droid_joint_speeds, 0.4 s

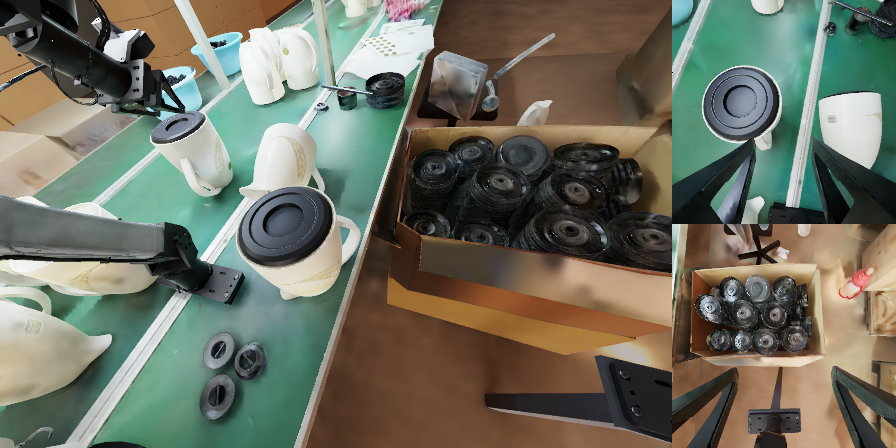R joints -14 77 98 -84 -7 -11, 275 -448 322, 48 0 -88, -1 -100 -1, 98. L joints 24 63 72 -64 7 12, 256 489 263, 56 11 -82, 18 -98 -1, 60. Camera -87 -17 441, 53 30 -79, 28 -94 -17

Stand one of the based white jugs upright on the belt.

[0.00, 0.00, 0.00, 0.00, 0.00, 0.00, 0.00, 0.46, -0.49, -0.80, 0.56, 0.18, 0.04, 0.39]
